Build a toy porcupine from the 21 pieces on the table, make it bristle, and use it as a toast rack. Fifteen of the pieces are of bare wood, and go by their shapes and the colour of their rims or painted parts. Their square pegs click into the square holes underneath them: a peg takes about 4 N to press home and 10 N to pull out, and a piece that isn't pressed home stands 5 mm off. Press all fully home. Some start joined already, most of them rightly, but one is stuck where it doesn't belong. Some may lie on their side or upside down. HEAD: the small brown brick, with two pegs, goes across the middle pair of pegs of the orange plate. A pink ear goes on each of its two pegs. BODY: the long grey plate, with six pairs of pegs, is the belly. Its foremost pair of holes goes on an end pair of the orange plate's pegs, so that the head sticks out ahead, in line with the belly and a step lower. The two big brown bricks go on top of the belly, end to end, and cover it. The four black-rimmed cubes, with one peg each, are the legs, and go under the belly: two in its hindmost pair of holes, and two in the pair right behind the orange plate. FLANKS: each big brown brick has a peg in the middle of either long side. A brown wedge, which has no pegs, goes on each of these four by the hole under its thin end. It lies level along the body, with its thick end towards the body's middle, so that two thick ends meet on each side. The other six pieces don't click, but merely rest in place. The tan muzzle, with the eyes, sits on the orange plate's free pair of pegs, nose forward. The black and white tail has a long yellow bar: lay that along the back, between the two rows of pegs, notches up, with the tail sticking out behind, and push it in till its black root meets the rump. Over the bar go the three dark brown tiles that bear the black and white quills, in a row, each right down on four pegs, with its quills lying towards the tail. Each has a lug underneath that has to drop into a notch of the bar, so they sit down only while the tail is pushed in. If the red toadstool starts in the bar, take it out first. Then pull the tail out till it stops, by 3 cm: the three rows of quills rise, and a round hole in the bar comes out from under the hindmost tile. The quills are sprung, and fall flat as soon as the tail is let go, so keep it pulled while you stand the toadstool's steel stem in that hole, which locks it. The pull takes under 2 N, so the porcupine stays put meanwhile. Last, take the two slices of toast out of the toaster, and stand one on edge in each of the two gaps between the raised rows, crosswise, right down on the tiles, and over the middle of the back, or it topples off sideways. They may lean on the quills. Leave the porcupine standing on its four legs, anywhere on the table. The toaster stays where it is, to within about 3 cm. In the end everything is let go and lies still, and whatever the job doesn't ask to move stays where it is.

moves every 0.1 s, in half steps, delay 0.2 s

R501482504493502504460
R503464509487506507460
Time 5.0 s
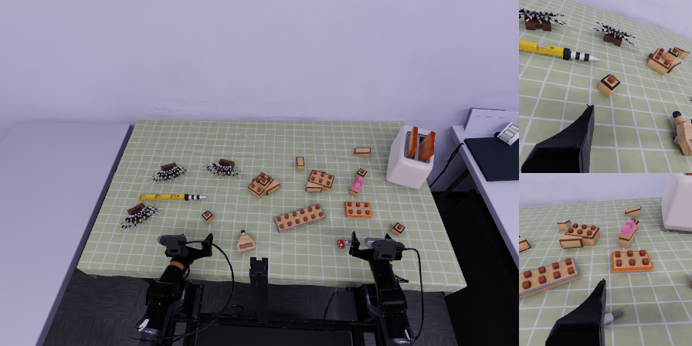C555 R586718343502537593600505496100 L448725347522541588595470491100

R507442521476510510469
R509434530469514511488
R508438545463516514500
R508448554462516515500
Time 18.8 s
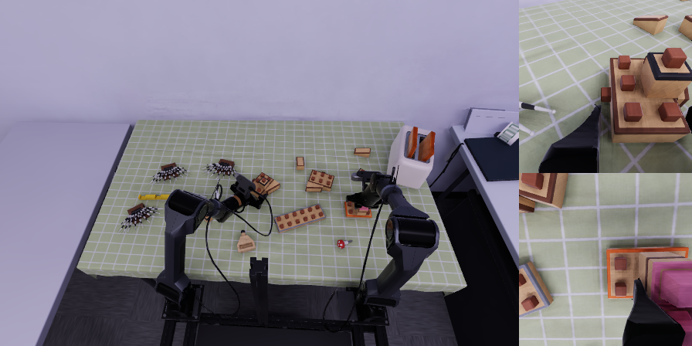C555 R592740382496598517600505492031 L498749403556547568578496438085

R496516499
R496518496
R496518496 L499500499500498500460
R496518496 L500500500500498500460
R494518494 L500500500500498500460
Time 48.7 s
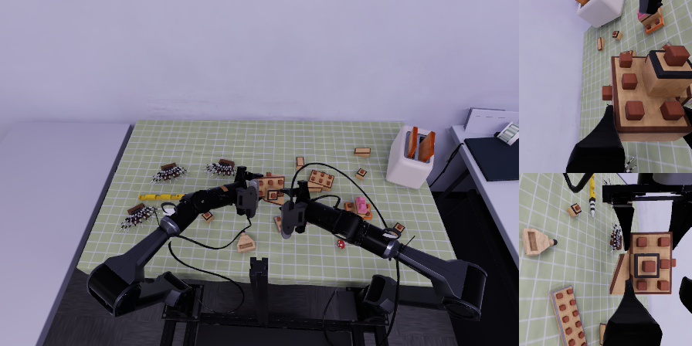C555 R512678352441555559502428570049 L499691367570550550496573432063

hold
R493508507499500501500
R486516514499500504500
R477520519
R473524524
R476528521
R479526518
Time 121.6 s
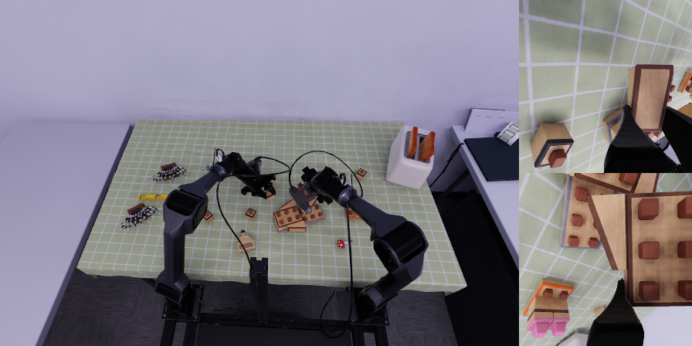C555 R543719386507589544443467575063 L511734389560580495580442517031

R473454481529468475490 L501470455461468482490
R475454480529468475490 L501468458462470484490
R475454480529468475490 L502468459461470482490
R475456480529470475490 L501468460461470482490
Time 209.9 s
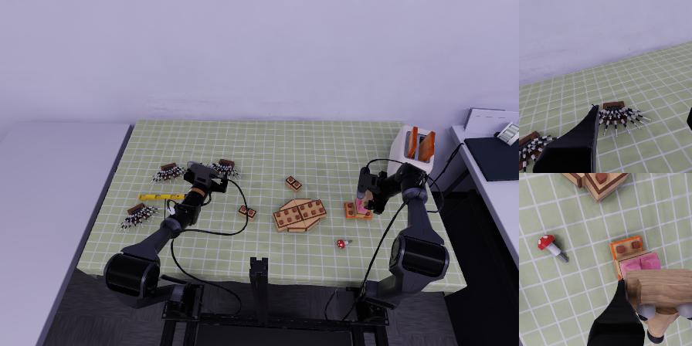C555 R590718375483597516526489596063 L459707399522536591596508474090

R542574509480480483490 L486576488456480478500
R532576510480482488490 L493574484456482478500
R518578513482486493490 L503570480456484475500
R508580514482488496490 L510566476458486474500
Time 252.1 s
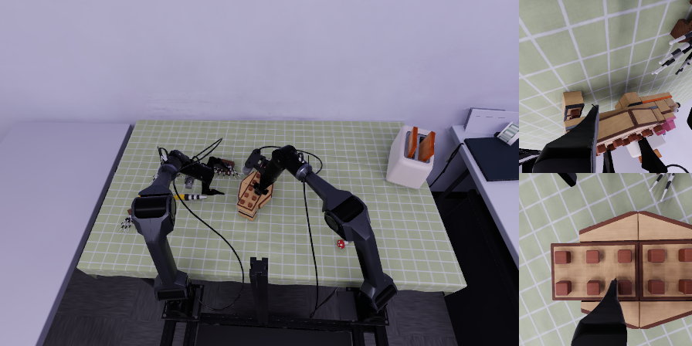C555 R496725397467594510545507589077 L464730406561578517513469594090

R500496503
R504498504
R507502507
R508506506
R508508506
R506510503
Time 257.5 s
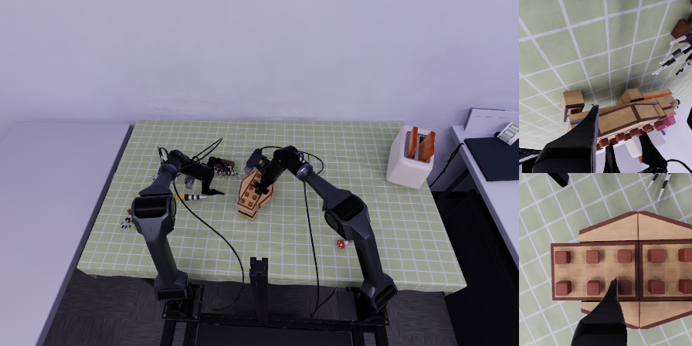C555 R496727399465593510546508589077 L464730406561578517513469594090

R493502501
R496502501
R496502501
R496502501
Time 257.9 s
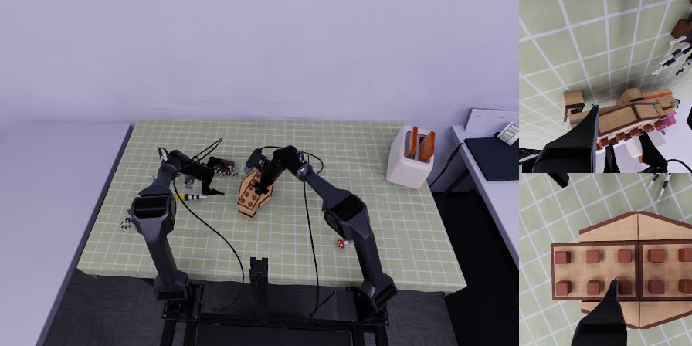C555 R496727399465593510545508589077 L464730406561578517513469594090

R496502501
R496502501
R497502500
hold
hold
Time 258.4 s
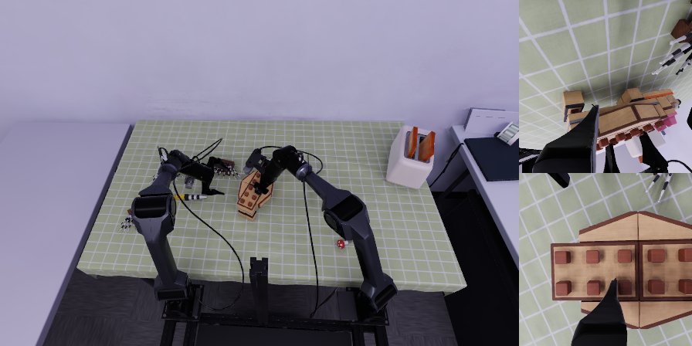C555 R496726399465593510545507589077 L464730406561578517513469594090

hold
R501502499
R503500497
R503500497
R503500494
R503500494
R503500492
R503500492
R502502490
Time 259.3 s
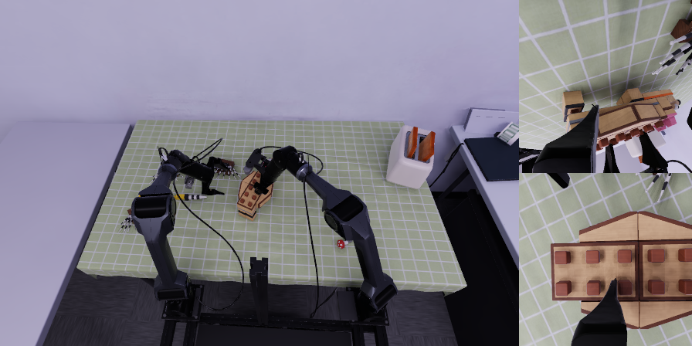C555 R496726399465593511546507589077 L464730406561578517513469594090

R502502490
R503502489
R503502489
R503504492
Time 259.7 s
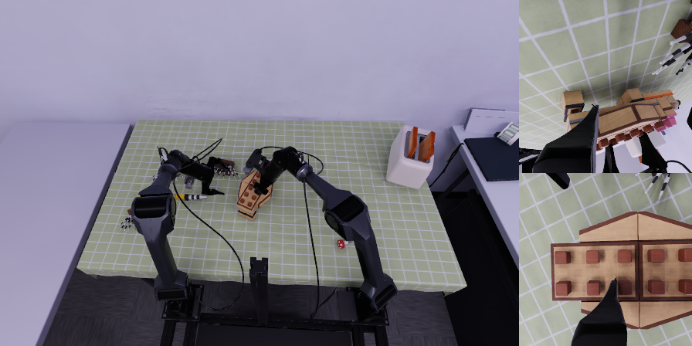C555 R496726399465593511546507589077 L464730406561578517513469594090

R503506494
R503506494
R503504494
R503506494
R503504494
R503504494
R503504494
R503504494
R503504494
R504504493
R504502493
R504500493
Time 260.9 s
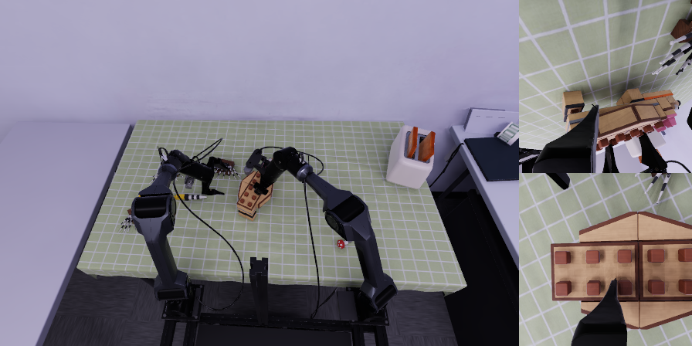C555 R496726399465593512546506589077 L464730406561578517513469594090

R507498493
R507496493497496497490
R507496493
R507496493
R507496493
R509496492
R509498492
R509498492
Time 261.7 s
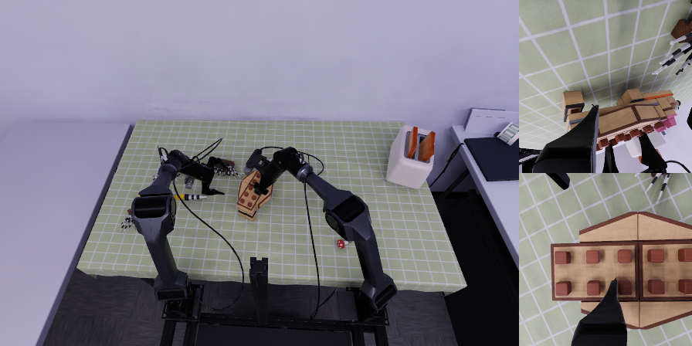C555 R496726399465593512546506588077 L464730406561578517513469594090

R507494496
R503486503
R504486501
R504488501
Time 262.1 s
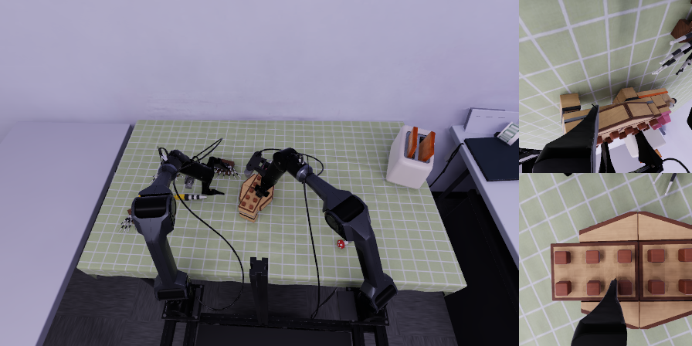C555 R497728397466594509544507589077 L464730406561578517513469594090

R504488501
R501488504
R500488506
R500488506
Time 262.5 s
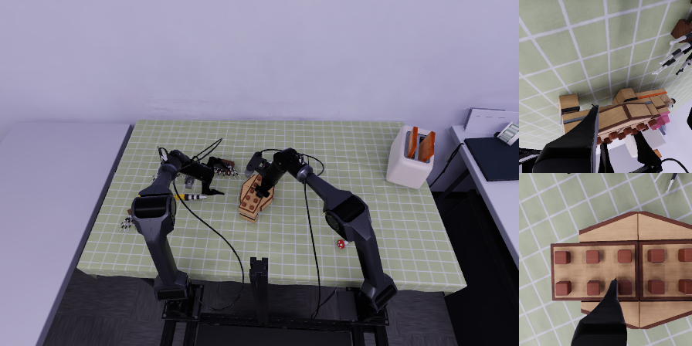C555 R497728396467594508544508589077 L464730406561578517513469594090

R500490506
R499490504
R499490504
R497492503
R497492503
R497492503
R499494504
R499494504
R499494501
R499494501
R503508500499500499490
R507520499497498494490
R510528496496498493490
R511536495494498491490
R514542495493498490490
R517550492493496487490
R519558490492496486490
R521564490490496484490
R526572489489496483490
R527578488489494480490
R528586486488494479490
R533592485488494479490
R536598485488492476490
R538606482485492473490
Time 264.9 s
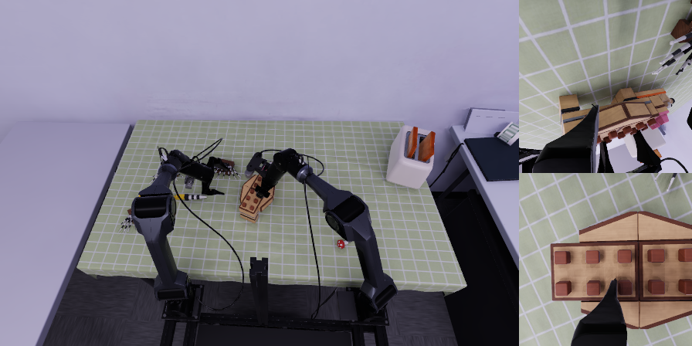C555 R497729396467594508544507589077 L464730406561578517513469594090

R537604481483492474490
R537602481485492476490
R531588483486494480490
R526572486487494484490
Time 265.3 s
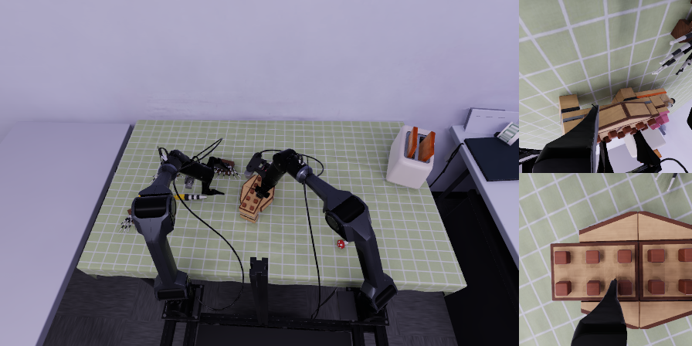C555 R497729396467594509544507590077 L464730406561578517513469594090

R520560489490496487490
R517548492492496491490
R513536493494498494490
R507524496494498497490
R503512497497500500490
R497500500499500504490
R497504500
R500508500
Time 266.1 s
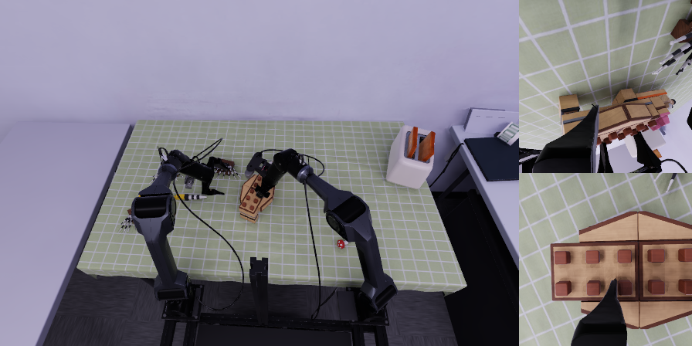C555 R497728396467594509544507590077 L464730406561578517513469594090

R500508500
R500508500
R500508500
R500508500
R500508500
R499506501
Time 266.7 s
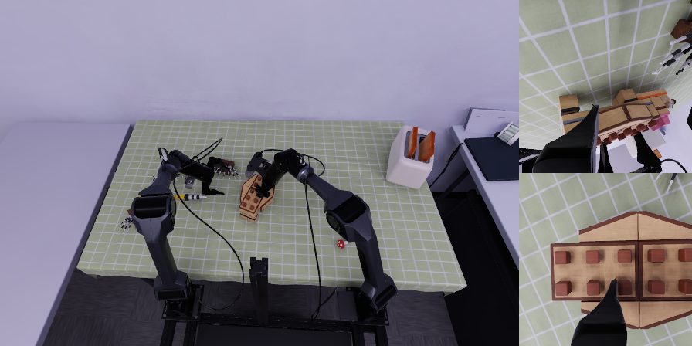C555 R497728396466594509544507590077 L464730406561578517513469594090

R497506500
R499504499
R499504499
R499504499
R497504500
R500504500
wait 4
R501508499500500497490
R504512499500498494490
R507520496499498493490
R513526496497498491490
R514534495497498489490
R516540493496498487490
R517544492497496486490
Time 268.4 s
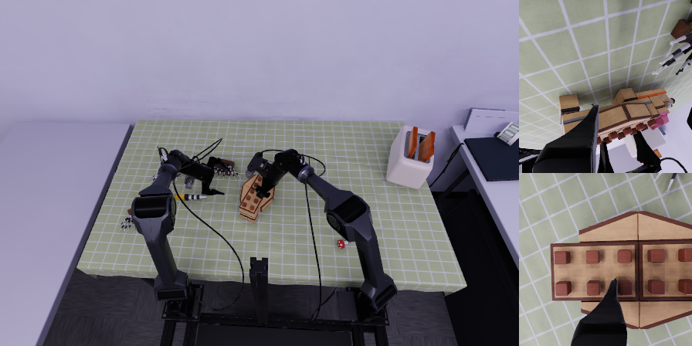C555 R497728396466593509544508589077 L464730406561578517513469594090

R520550489496496484490
R523558489495496483490
R526564486493494479490
R528570486492494477490
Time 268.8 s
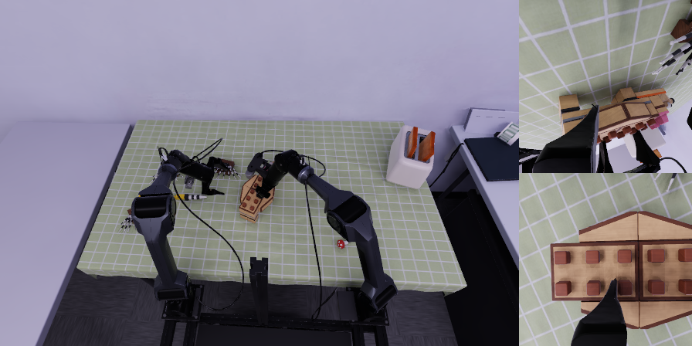C555 R497729396466593510544507589077 L464730406561578517513469594090

R531576483490494476490
R534582484488496476490
R536588482489494474490
R538596479488494473490
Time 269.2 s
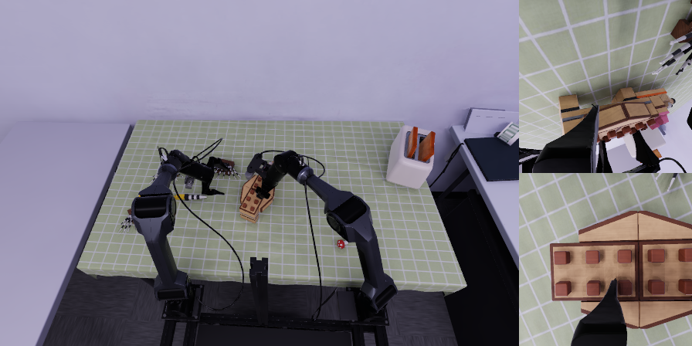C555 R497729396467594510543506590077 L464730406561578517513469594090

R541604479486494472490
R540602478486494472490
R540600478486494472490
R540598481486492472490
R538598479486492472490
R534586481489494474490
R531574483490496479490
R526562486490496481490
R521552488493496484490
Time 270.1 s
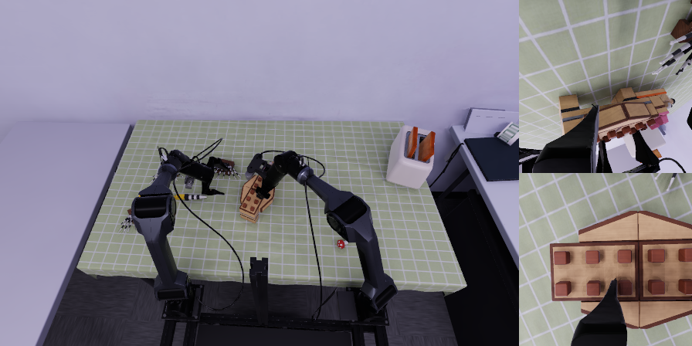C555 R498729396467594511544505590077 L464730406561578517513469594090

R519542490496496487490
R513530493496498490490
R509520494499498493490
R506508497499498496490
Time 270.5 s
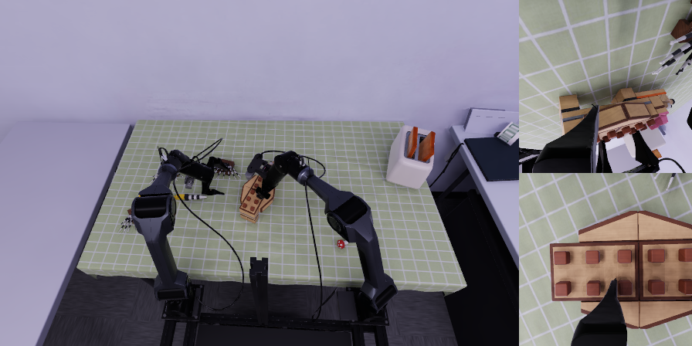C555 R498729396467594511544505589077 L464730406561578517513469594090

R501498499501500499490
R496488501504500501490
R499490501
R499490501
R499492501
R499492501
R499492501
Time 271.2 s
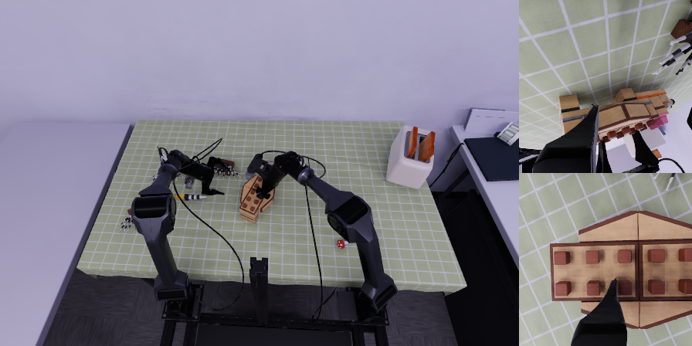C555 R498729396467594511544505589077 L464730406561578517513469594090

R499492501
R499492501
R499492501
R499492501
R499494501
R499494501
R500494503
R500496503
R500496503
R500496503
R500496503
R501496501499500501515 L484500498497496508460
R500496500499500501515 L470502498494494520460
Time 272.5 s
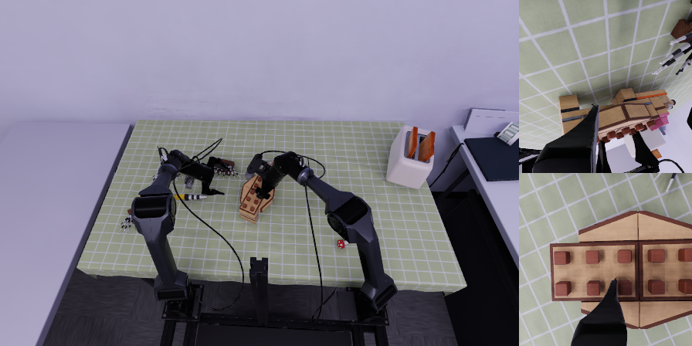C555 R497729395467594512544504590077 L464730406561578517513469594090

R506492497499500499512 L451504495491490531463
R514506486493498493500 L438502493491488537483
R527500476489500491500 L429500491491486542494
R536482471487500490500 L427500490491486542500
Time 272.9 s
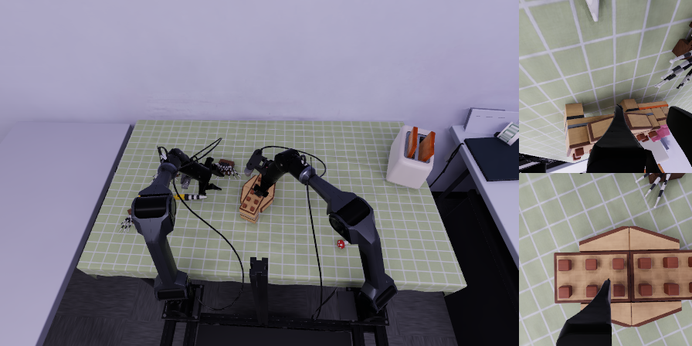C555 R496723397464592517544501590090 L458732405551585515513475596043

R549496450486494480500 L425502489489486544500
R559522434485488470500 L427504488488486542500
R568552426482486462500 L427506488488486542500
R570572420481484457500 L425508486488486542500
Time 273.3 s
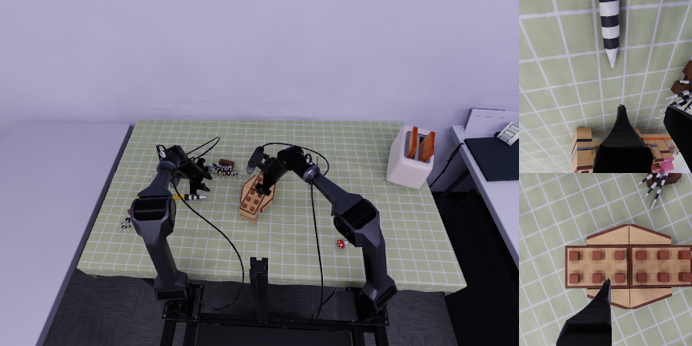C555 R499716394465592517542500591090 L446734404529595513510484598040

R570576418481482457500 L424514488488486542500
R572572419482482459500 L424520488488486542500
R575568422482482459500 L425530489488488542500
R576566423484482457500 L429538491490488541500
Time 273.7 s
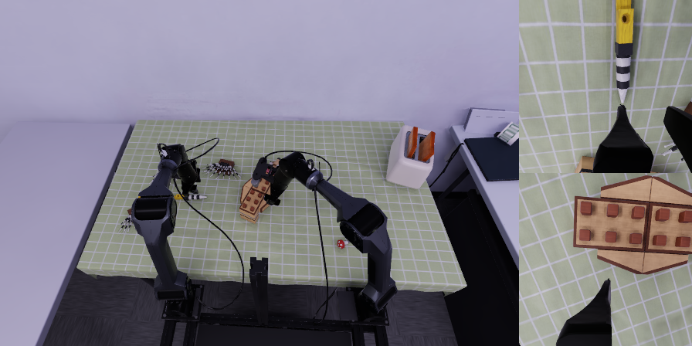C555 R508721383481598512534495594090 L432737402503600507504493600040

R579564423484482457500 L453528492493492527500
R582562423484482457500 L477518494496496515500
R584558426484482457500 L493508496497498506500
R586556428485480459500 L499506496
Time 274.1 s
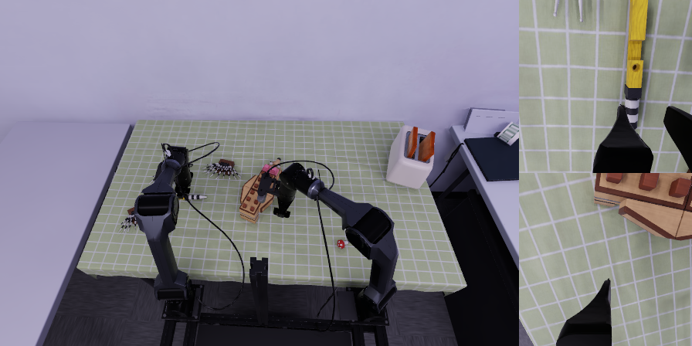C555 R515726375494599509525493596090 L423741401487599503500497600040

R589552428485480459500 L500506497
R590550429486480457500 L500504497
R591546431486480457500 L500504497
R594544433486480457500 L500504497
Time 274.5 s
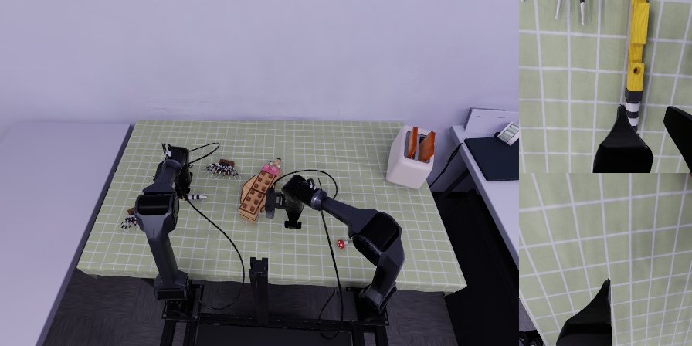C555 R525731366509599508514491599090 L422741401486599502499498600040

R596542435485478456500
R600538436486478455500
R601534438486476455500
R604532438486476455500
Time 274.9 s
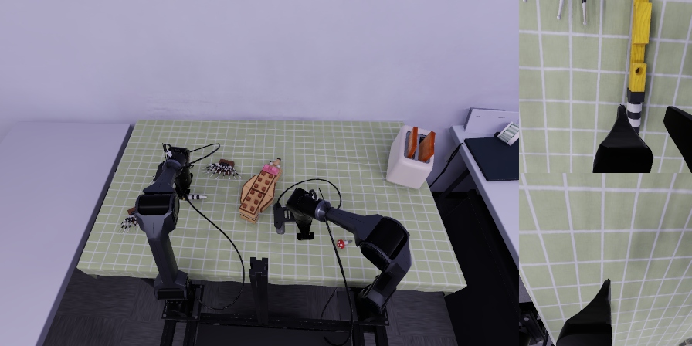C555 R535735358523597509500491600090 L422741400485599501500498600040

R581524452488484464500
R578522457489486466500
R576520460489486466500
R577520459489486466500
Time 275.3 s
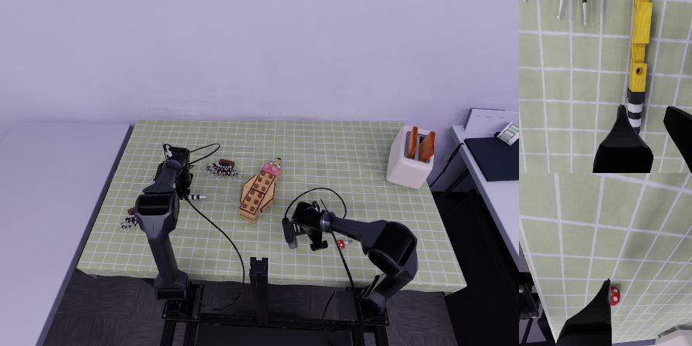C555 R545738351535593512487493599090 L422742400485599501500499600040

R563516467489490472500
R558514468490492473500
R556514471490492473500
R558514471490492473500
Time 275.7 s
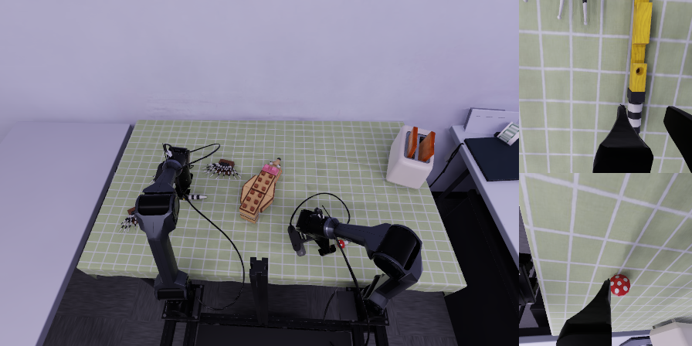C555 R551739348542590514479494598090 L422742400485599501500499600040

R554512472489492474500
R553510474490494476500
R553510474490494476500
R553512474490494476500
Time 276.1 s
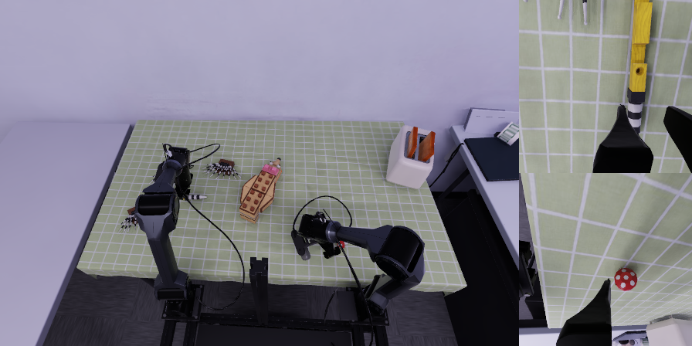C555 R555740346545588516475496597090 L422742400485599501500499600040

R550512474490494476500
R543510478490496479500
R537508481490498481500
R536508482490500481500
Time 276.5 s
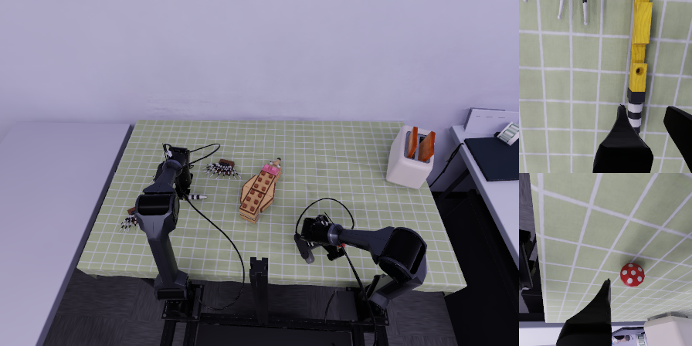C555 R557740345548586517471497596090 L422742400485599501500499600040

R536508482490500481500
R536508482492502483500
R536510482492502483500
R530508485493502484500
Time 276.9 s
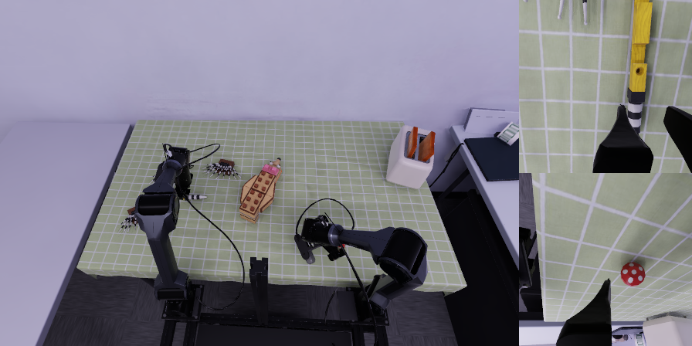C555 R558740345548586517470498595090 L422742400485599501500499600040

R523506489493502487500
R513502493496500493500
R506502497
hold
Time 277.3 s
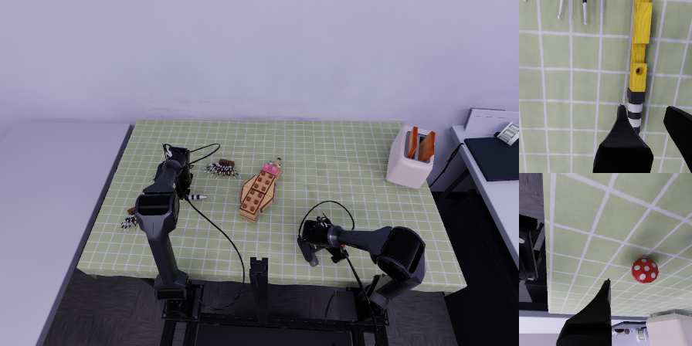C555 R561741343553583515470502595090 L422742400485599501500499600040

hold
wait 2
L497512503
L496526504
L494536503
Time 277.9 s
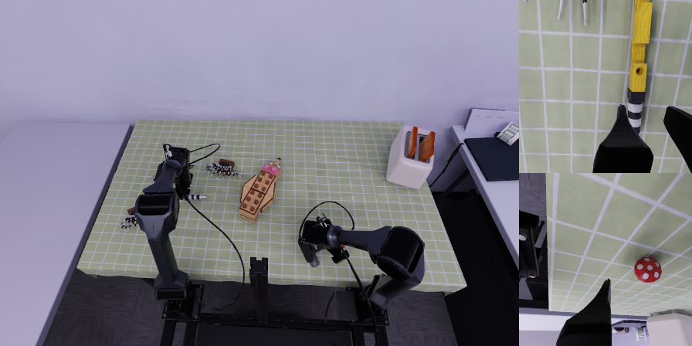C555 R562741342554583514470503595090 L422742400485599501500499600040

L493536504
L491532503
L491526503
L494518503
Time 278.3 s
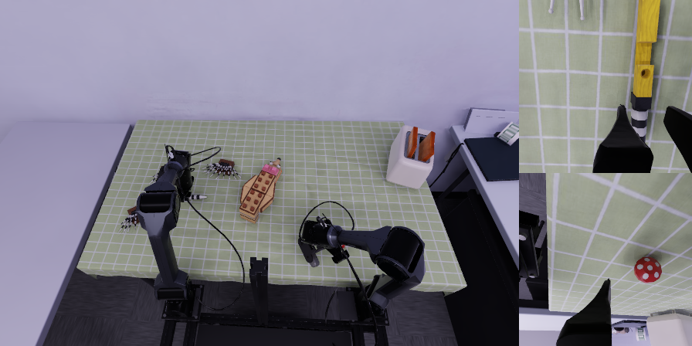C555 R562741342554583514470503595090 L422747400485599501500499600040

L494516503
L493516501
L493516501
L491514503
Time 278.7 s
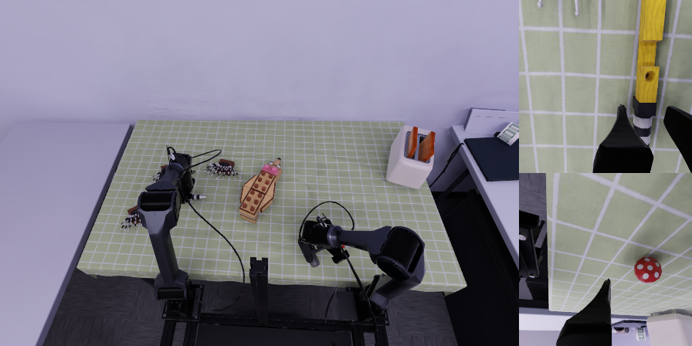C555 R562741342554583514470503595090 L422750400485599501501499600040

L491512503
L492506500
L492504500
L492500500
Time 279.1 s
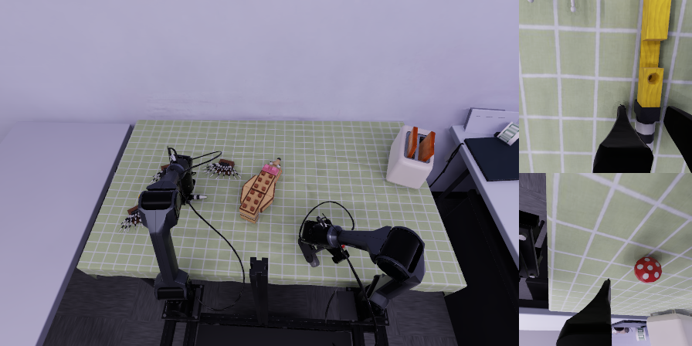C555 R562741342554583514470503595090 L422753400485599501501499600040

L493500501
L492500500
L492500500
L493500501501498499460
L496500501500498500460
L499498501500500500475
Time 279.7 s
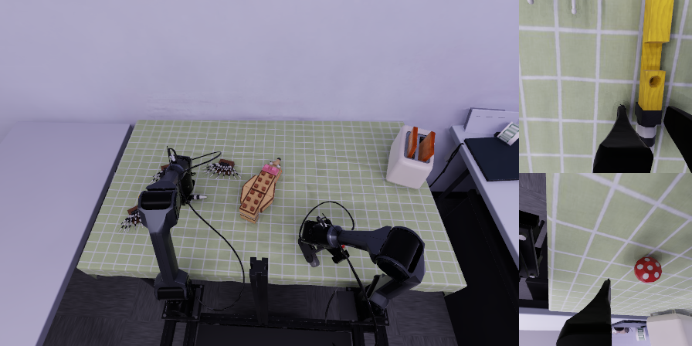C555 R562741342554583514470503595090 L421753400485599501500499600033

L500500500500500500483
L500500500500500500483
L501500501500500500483
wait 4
L500486500
L500474500
L510460482501510499490
L519446459501518499490
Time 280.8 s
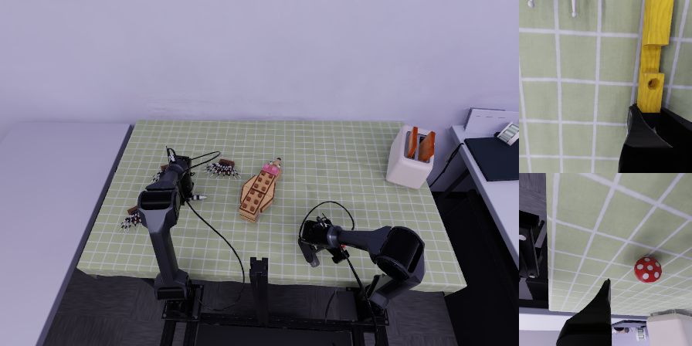C555 R562741342554583514470503595090 L421753400485599501500499600018

L529440441501530501490
L538446430499538501490
L545452428499546501490
L545452431499550501490
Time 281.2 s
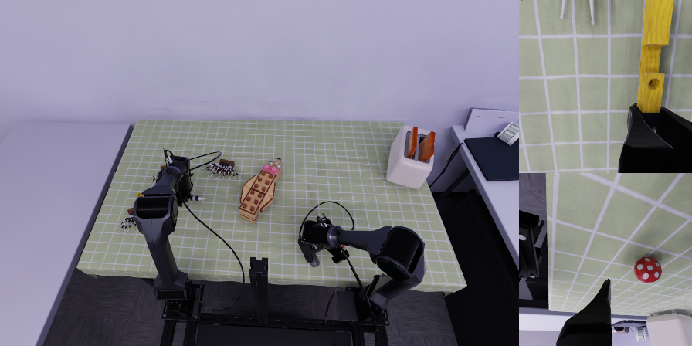C555 R562741342554583514470503595090 L423746395485599504508497600018

L546456438499552501490
L547458443499552501490
L547462446499552501490
L547466448499552501490
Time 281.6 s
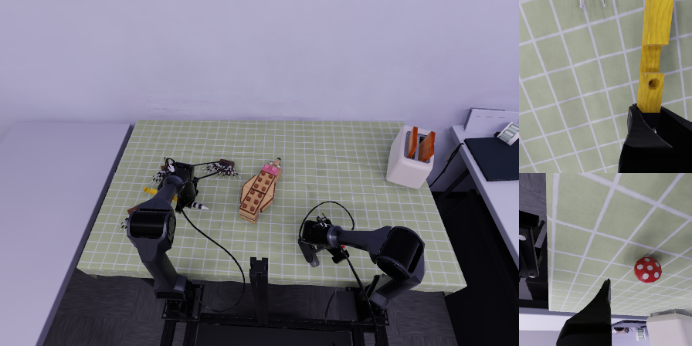C555 R562741342554583514470503595090 L431738385486599508534497594018

L549468453500552500490
L550470454500552500490
L551474458500552500490
L551476461499552501490
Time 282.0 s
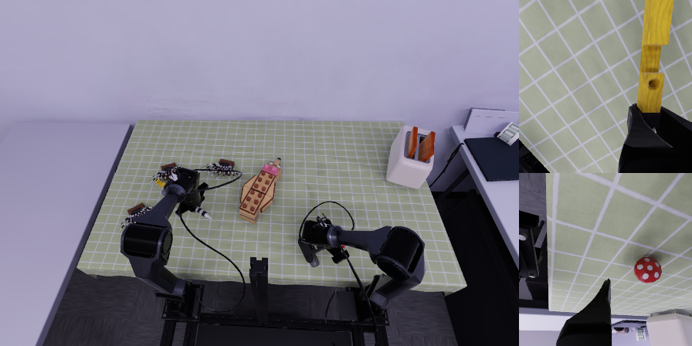C555 R562741342554583514470503595090 L439733377488598513559497581018

L551478464499552501490
L551478464499552501490
L551480467499552499490
L551482467499552499490
